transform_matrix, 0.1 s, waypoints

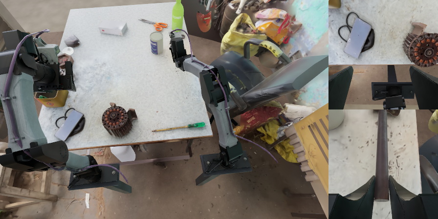R 637 -164 91, 89 -8 -46, 1 -98 20, 20. L 275 351 322, 51 1 -86, -2 -100 -3, 87. Camera -158 -12 861, 48 -3 -87, -9 -100 -2
right matrix: 0.464 0.012 0.886 0.637 0.186 -0.979 -0.084 -0.164 0.866 0.204 -0.456 0.091; gripper: 0.020
left matrix: 0.862 -0.024 0.506 0.275 -0.036 -0.999 0.015 0.351 0.505 -0.031 -0.863 0.322; gripper: 0.087

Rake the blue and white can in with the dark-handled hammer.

right matrix: 0.513 -0.055 0.856 0.578 0.140 -0.979 -0.146 -0.133 0.847 0.195 -0.495 0.070; gripper: 0.000
left matrix: 0.862 -0.024 0.506 0.275 -0.037 -0.999 0.015 0.351 0.505 -0.031 -0.862 0.323
